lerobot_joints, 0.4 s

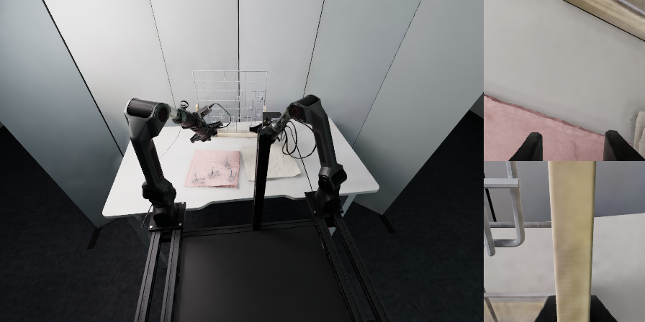R joints 34 124 -57 56 -47 -27, 474 -148 88, 91 -11 -41, -11 -99 1, 11. L joints -24 96 -48 -21 9 -21, 367 129 126, 54 -31 -78, 13 -88 45, 30. Camera -487 81 780, 71 -8 -70, -11 -99 0
{"right_j1.pos": 34.2, "right_j2.pos": 123.8, "right_j3.pos": -57.3, "right_j4.pos": 55.6, "right_j5.pos": -46.9, "right_j6.pos": -26.8, "right_grip.pos": 11, "left_j1.pos": -23.9, "left_j2.pos": 95.9, "left_j3.pos": -48.4, "left_j4.pos": -20.6, "left_j5.pos": 9.2, "left_j6.pos": -20.5, "left_grip.pos": 30}

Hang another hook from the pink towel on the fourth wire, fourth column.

{"right_j1.pos": 34.5, "right_j2.pos": 123.7, "right_j3.pos": -57.2, "right_j4.pos": 55.7, "right_j5.pos": -46.9, "right_j6.pos": -26.7, "right_grip.pos": 0, "left_j1.pos": -33.0, "left_j2.pos": 104.1, "left_j3.pos": -67.1, "left_j4.pos": -4.1, "left_j5.pos": 45.2, "left_j6.pos": -55.8, "left_grip.pos": 30}
